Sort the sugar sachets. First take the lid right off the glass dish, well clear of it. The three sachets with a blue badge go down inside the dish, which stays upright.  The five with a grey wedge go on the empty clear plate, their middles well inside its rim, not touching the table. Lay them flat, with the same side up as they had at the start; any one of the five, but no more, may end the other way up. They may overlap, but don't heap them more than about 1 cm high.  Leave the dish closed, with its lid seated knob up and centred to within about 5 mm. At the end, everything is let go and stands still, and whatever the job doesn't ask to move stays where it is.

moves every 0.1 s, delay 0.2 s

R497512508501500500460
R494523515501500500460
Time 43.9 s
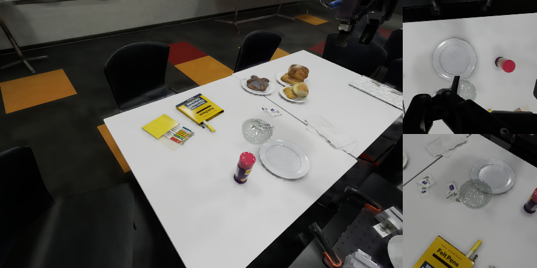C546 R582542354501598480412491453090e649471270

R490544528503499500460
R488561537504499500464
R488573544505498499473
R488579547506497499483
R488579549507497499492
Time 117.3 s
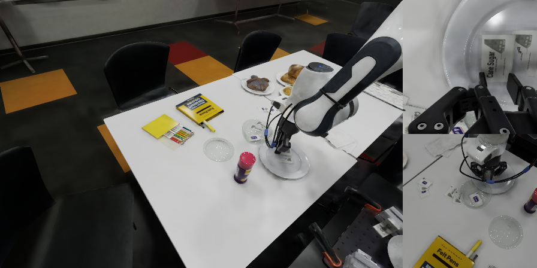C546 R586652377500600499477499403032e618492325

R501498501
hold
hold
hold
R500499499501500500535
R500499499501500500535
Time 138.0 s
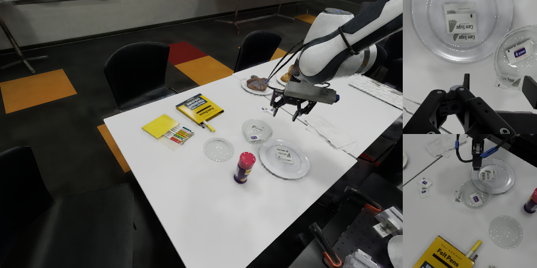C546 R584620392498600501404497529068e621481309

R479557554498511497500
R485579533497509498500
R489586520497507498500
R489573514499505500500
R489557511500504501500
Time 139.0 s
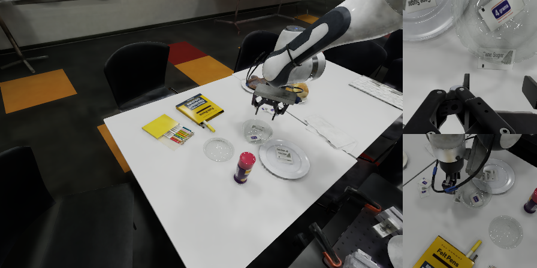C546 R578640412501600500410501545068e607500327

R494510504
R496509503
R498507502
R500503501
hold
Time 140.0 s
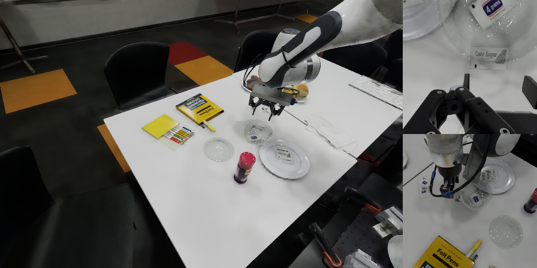C546 R575643414500600500411500545068e606503329

R500498498
R500498498
R500498498
R500498498
R500498498
R500498498
R501498498
R501499497
R501500497
R501500497
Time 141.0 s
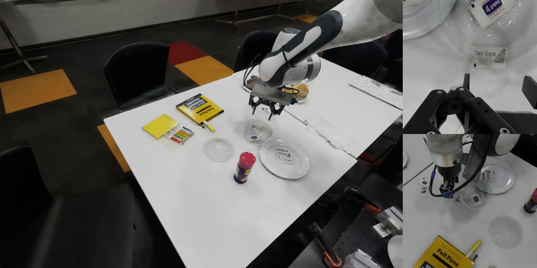C546 R575643414500600500411499545068e606502329

R501500498
hold
hold
hold
hold
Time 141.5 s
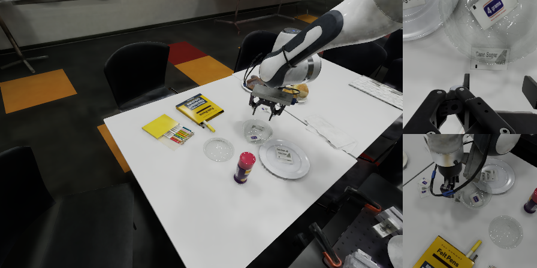C546 R576643413500600500411500545068e606502329

R500511499
R501519498
R501525499
R501528502
R501525505501501499500
R501523507
R499521509
R498519510
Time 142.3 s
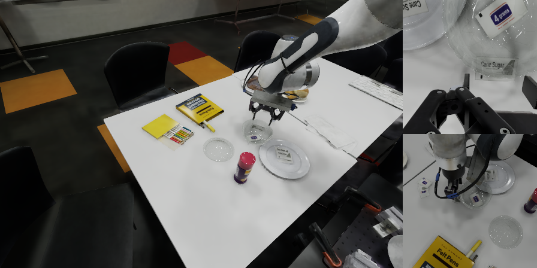C546 R577648410500600498411501545068e605504330

R497519511
R497519511
R497519512
R497517512
R497516512
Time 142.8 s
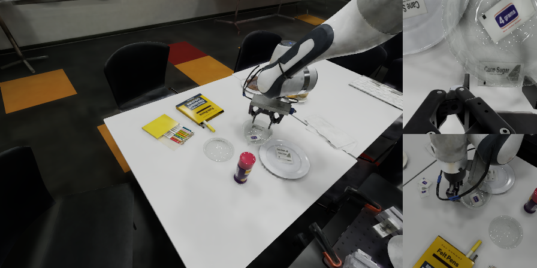C546 R577651410501600498411502545068e604506331

R497513512
R497512512
R497510512
R497510512
R497510511
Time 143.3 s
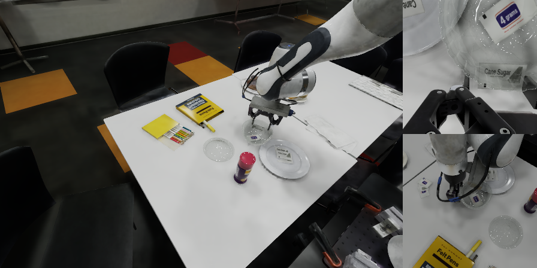C546 R577653410501600498411502546068e604508332

R498510511
R498510510
R499508507
R499504504
hold
R499498500
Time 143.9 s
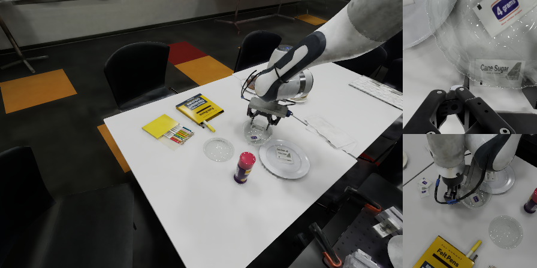C546 R576656413501600499411501546068e603510333

R500498498
R500499498
R501499498
R501499498
R501499498
R501499498
R501499498
R501499498
R501499498
R501499498
R501499498
R501499498
R501498498
R500498499
R500498499
R500498499
R500497499500500500460
R500496499500500500460
R501497499500500500460
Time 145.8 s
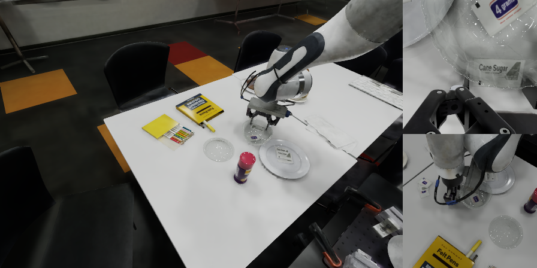C546 R576656413500600500411500546064e603510333

R501499498500500500460
R501500499500500500460
R500500499500500500460
hold
hold
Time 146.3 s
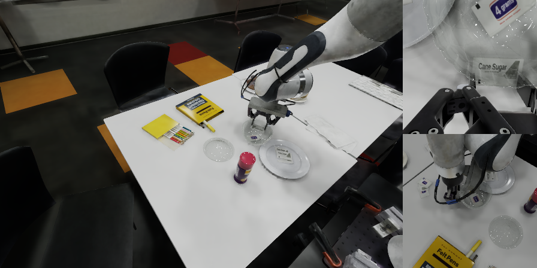C546 R576656412500600500411500546055e603510333

R501497503
R503495506
R506495511
R509496515
R509497516
R508498516
R506495514
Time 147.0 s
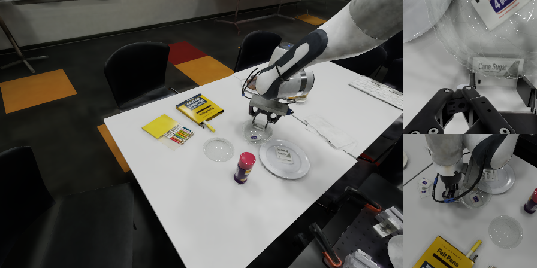C546 R577654414500600501412500547055e604509333

R504492512
R503486510
R502480508498497499490
R502474506498497499490
R503470504499498499490
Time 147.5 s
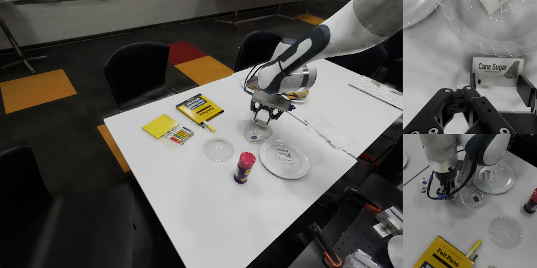C546 R579651418499600501412499548055e606508333

R504455502499497498490
R505441500499496498490
R509439477499493498490
R513442454500491498490
R519468428499488497490
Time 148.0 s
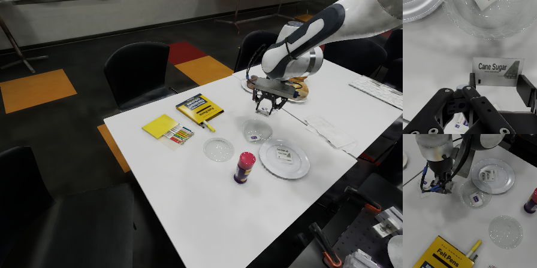C546 R578634419498600500411498546055e609500327

R522492411499486497490
R524509405500484498490
R525517405502484499490
R524519408502484499490
R522518411502485500490
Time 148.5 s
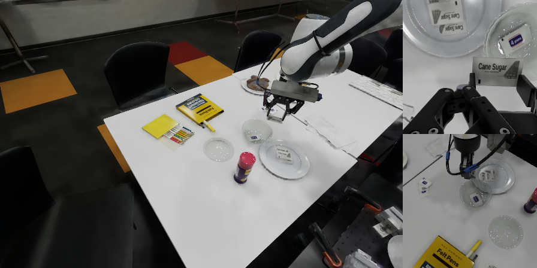C546 R583629394500600498406501534055e615486315

R518525427503488500490
R514533442503491501490
R509537467503494501490
R504539487502497501490
R501534504
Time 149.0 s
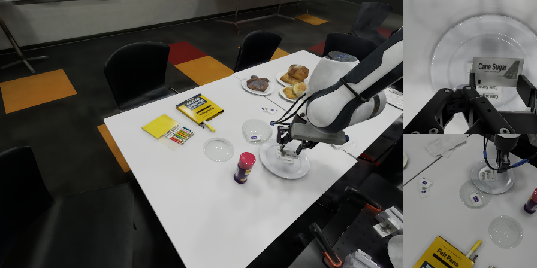C546 R590641362501600498402501521055e618481307

R499529512
R497522515
R495516516
R494511516
R494508515
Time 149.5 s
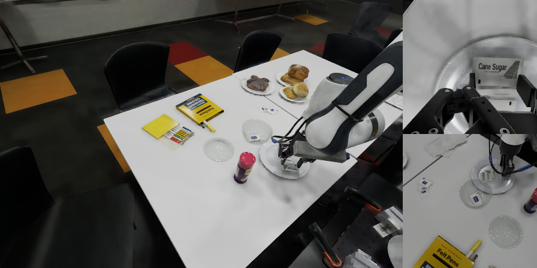C546 R592650357501600499402501520055e614485312

R494506514
R494506514
R494505514
R495506512
R497505508
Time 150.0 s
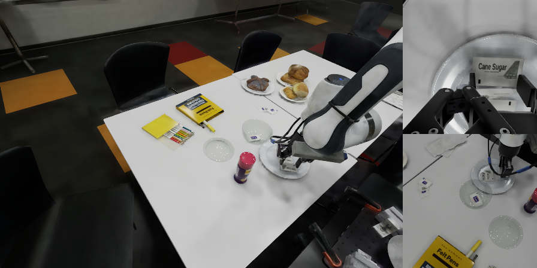C546 R591651359500600499402500519055e613487314

R499504504
R499501500
R500499499
R500498498
R500498499
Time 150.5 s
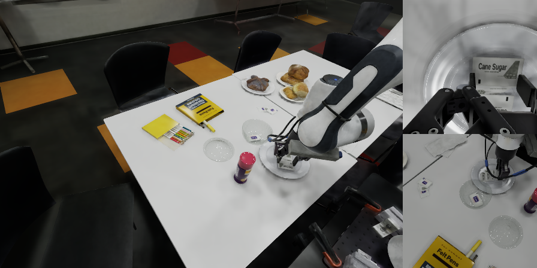C546 R591653361500600500402500519055e612488316

R500498499
R500498499
R500498499
R500498499
R500498499
R500498499
R500498499
R500498499
R500498499
R500498499
R500498498
R501498498
R501499498
R501499498
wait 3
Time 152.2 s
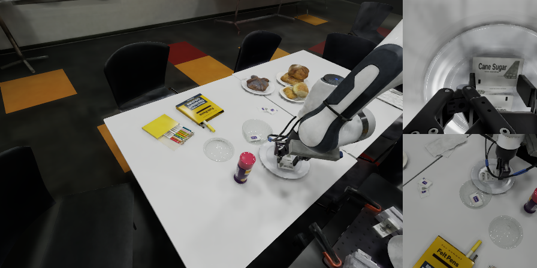C546 R591652361500600500402500519055e613488316

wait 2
R500500501500500500514
R500500501500500500512
R500500501500500500512
R500500501500500500506
hold
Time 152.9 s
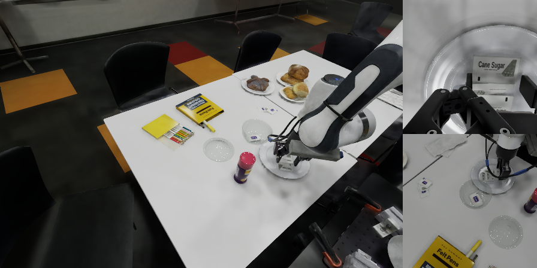C546 R591652361500600500402500519067e613488315

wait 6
R500488501
R500475501
R502457512500497500500
R503443520499494500500
R507451542499487499500
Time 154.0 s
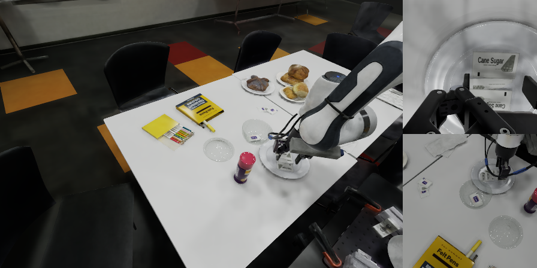C546 R591648363500600500402500518068e615486313

R509465561499482499500
R512484577499475499500
R515500585499471498500
R516511590499467497500
R513519591499465497500
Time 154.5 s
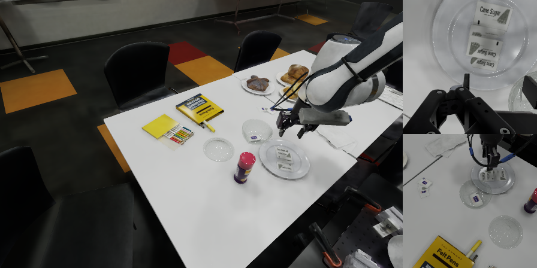C546 R593632383498600501400498497068e622482311

R509523591498464497500
R507524591498464497500
R507524591498466497500
R507524590498469497500
R506526581498474498500
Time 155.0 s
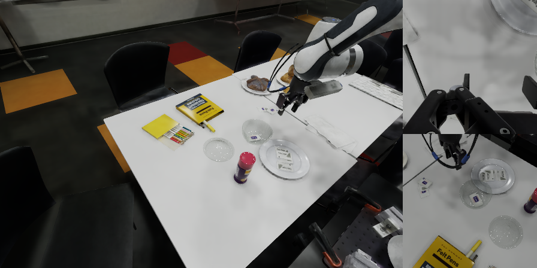C546 R598632415499600501410499456068e622492326

R504530572498478498500
R502536553498484498500
R500540537498488498500
R499536521499492498500
R498529511499495498500
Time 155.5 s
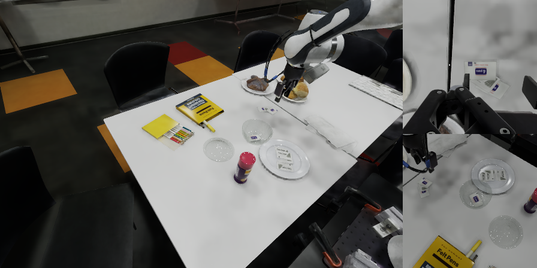C546 R601636439499600501424500435068e622505339

R499521506499497499500
R499516504499497499500
R501514502499497499500
R501515501498498499500
R501514500
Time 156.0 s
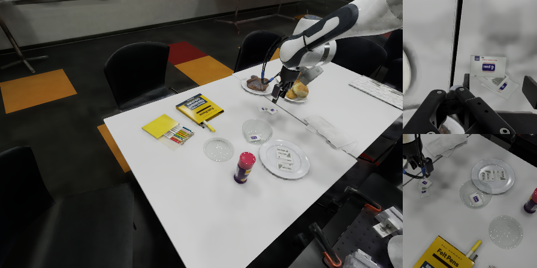C546 R600639441499600501426500433068e622510343

R501511501
R500506501
hold
R499498500
R500497499
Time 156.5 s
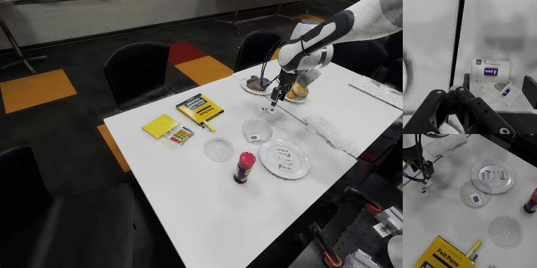C546 R601644442500600499427500432068e622513345

R500497499
R501498498
R501499498
R501499498
R501499498
R501499498
R501499498
R501499498
R501499498
R501499498
R501499498
R501499498
R500498498
R500498498
R500498499
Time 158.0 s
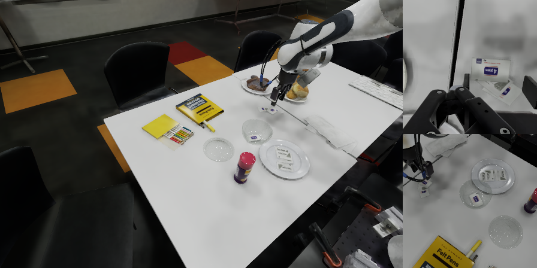C546 R600643442500600499427499432068e622514345

hold
hold
hold
hold
hold
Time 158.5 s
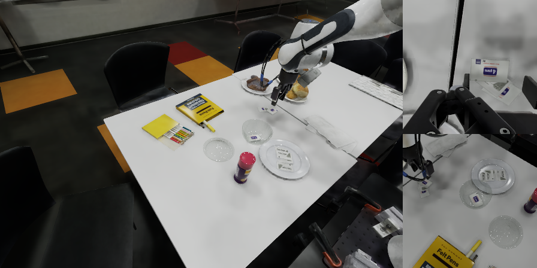C546 R601643441500600499427499432068e623513344

R500511501
R500519501501502500500
R500525502
R499528504502502500500
R498524506
R498522508
R497519508
R497518509
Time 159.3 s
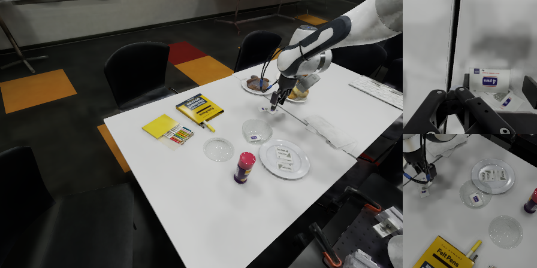C546 R601649439501600498425499434068e622515345

R497518509
R496518510
R496518510
R496516511
R495514511
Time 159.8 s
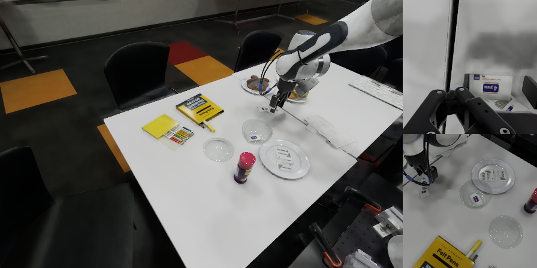C546 R602652439501600498425499434068e622517346

R495512512
R495510512
R495510512
R495509512
R495509511
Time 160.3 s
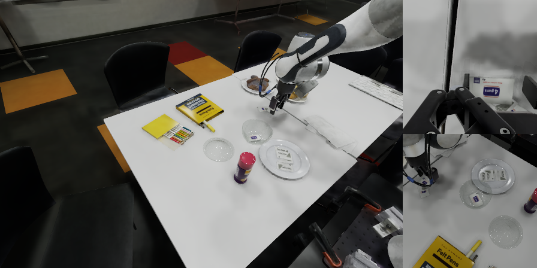C546 R602654439501600498425500434068e622518347

R496509510
R497507507
R498504504
R498501502
R499498500
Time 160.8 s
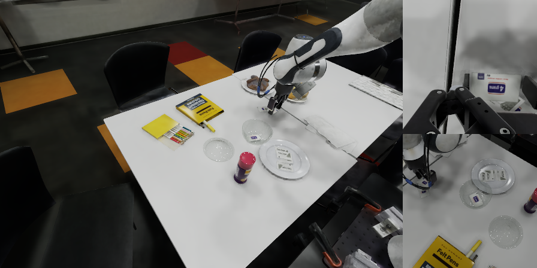C546 R601656441501600500425501434068e621521348

R499498498
R500498497
R500499497
R500499497
R500499497
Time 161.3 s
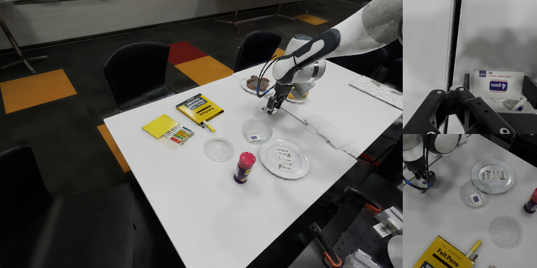C546 R601656442500600501425501434068e621522348

R500499497
R501499497
R501499497
R501499497
R501498498
R501498498
R501498498
R501498499
R501498499
R501498499
R501497499499500500460
R501496499500500500460
R501497499500500500460
R501499499499500500460
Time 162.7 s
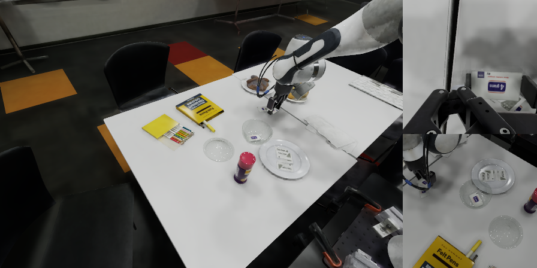C546 R600656442500600500425500434056e621521348

R501500499499500500460
R501500500499500500460
hold
hold
hold
